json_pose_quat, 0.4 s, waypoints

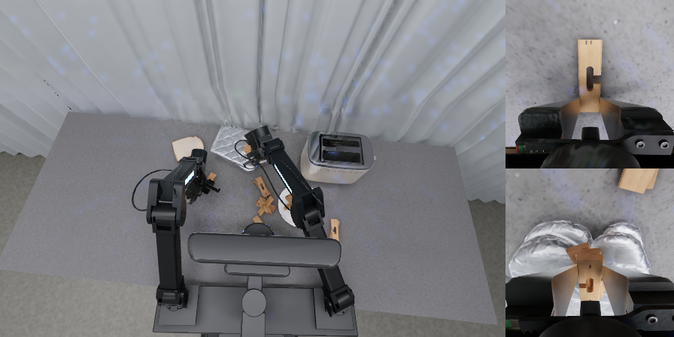R 552 7 66, 31 22 -93, -60 80 -2, 28. L 422 234 13, 1 0 -100, -47 -89 -1, 27. Camera 73 25 1054, 39 0 -92, 3 -100 1
{"right": {"position": [0.552, 0.007, 0.066], "rotation": [0.186, -0.313, 0.930, 0.054], "gripper": 0.028}, "left": {"position": [0.422, 0.234, 0.013], "rotation": [0.002, -0.971, 0.240, -0.003], "gripper": 0.027}}

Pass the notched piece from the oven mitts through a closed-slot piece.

{"right": {"position": [0.542, 0.016, 0.101], "rotation": [0.178, -0.358, 0.915, 0.058], "gripper": 0.015}, "left": {"position": [0.422, 0.234, 0.057], "gripper": 0.015}}
